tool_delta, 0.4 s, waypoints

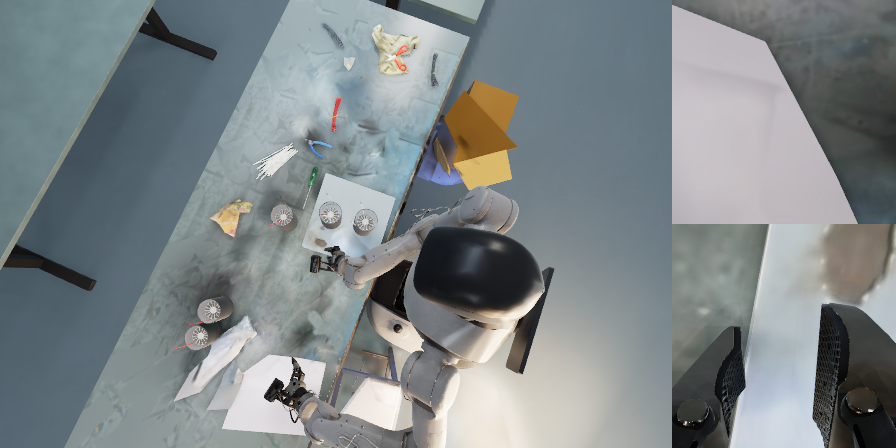R -41 1407 95, -43 83 35, 10 -34 94, 29. L -212 1275 -360, -64 65 42, 55 0 84, 120. Camera 1424, -1 99 16, 100 1 0

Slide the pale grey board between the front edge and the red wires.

R491521510496497502497 L500500500501500500501
